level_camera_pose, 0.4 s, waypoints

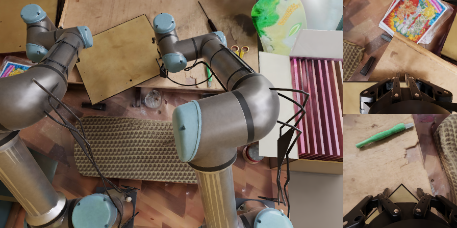R -53 969 545, 0 100 0, -32 0 -95, 88. L -509 954 587, 0 100 0, -44 0 90, 20. Camera 976, -4 95 32, 100 4 0
R487742386500600500468500405088 L373739397500600500456500590020

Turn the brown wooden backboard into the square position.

R483742383500600500458500409088 L371739405500600500465501594020
